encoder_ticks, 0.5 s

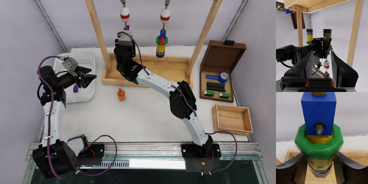R joints 50 128 116 12 55 1, 492 75 289, 100 -8 -1, -8 -100 -1, 44. L joints 17 60 48 -2 67 13, 307 243 287, 64 -76 -9, 76 65 1, 45. Camera -180 3 948, 50 2 -87, 0 -100 -2
2619,3507,3363,2181,2679,2061,44,2246,2725,2595,2026,2809,2192,45

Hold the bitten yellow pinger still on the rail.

2528,3358,3123,2293,2169,2051,30,2246,2725,2595,2026,2809,2192,45
